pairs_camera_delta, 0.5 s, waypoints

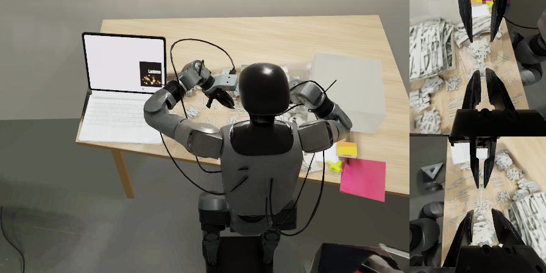R 150 -90 1385, -68 23 69, 28 -79 54, 30. L 86 -101 1402, 67 56 48, -29 80 -53, 8. Camera 1236, 0 -55 -83

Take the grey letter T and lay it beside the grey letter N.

R: position x=-14 y=+5 z=+8 rotation rx=+0.0 ry=+0.4 rz=+0.7 grip=-1 | L: position x=+0 y=+0 z=+0 rotation rx=+0.0 ry=+0.0 rz=-0.1 grip=-6
